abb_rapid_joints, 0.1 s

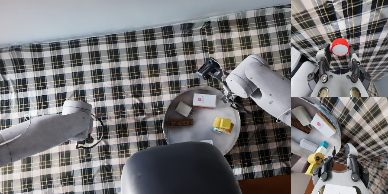R joints -31 -33 23 -105 -24 6 86, 365 -267 102, -1 -1 -100, 64 -77 0, 31. L joints 2 -41 27 -111 -140 29 56, 306 216 56, 0 4 -100, 98 -22 -1, 56. Camera 175 31 1277, 18 -2 -98, -11 -99 0
T_ROB_R: MoveAbsJ [-30.6,-32.7,23.0,-104.9,-23.8,6.0,86.0], vmax, fine, tool0;
T_ROB_R: g_MoveTo 31.0;
T_ROB_L: MoveAbsJ [1.5,-41.0,26.7,-111.2,-139.9,29.2,56.1], vmax, fine, tool0;
T_ROB_L: g_MoveTo 55.9;

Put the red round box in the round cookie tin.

T_ROB_R: g_MoveTo 30.3;
T_ROB_L: MoveAbsJ [0.2,-49.1,24.7,-113.8,-143.7,27.9,60.9], vmax, fine, tool0;
T_ROB_L: g_MoveTo 15.4;
